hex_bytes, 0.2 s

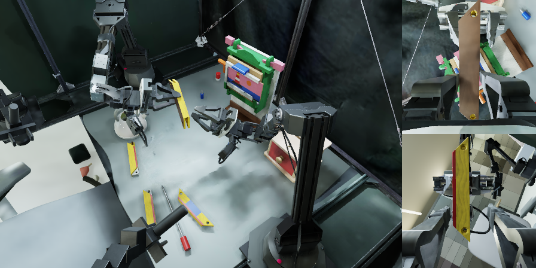R -19 574 580, -94 -33 10, -28 90 33, 45. L -79 533 600, 95 27 17, -31 89 33, 25. Camera 794, -1 76 65, 100 1 0

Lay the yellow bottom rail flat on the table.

80379B88982C7FF7DB451800800800800800800FFF
